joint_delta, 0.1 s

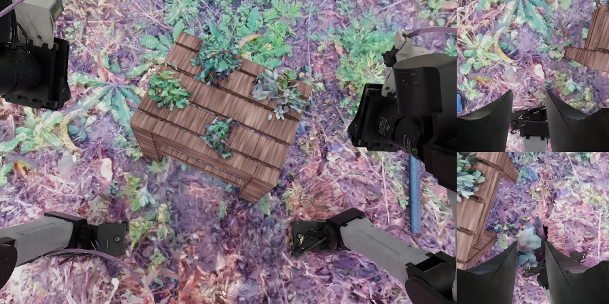R joints 22 65 100 -91 12 22, 178 -261 309, 59 2 -81, -3 -100 -5, 29. L joints -15 78 111 -91 -3 0, 232 258 338, 53 -8 -85, -22 -97 -5, 36. Camera -19 10 850, 27 -6 -96, -2 -100 6

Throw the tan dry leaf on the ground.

R431505489499416382539 L500500500500500500499
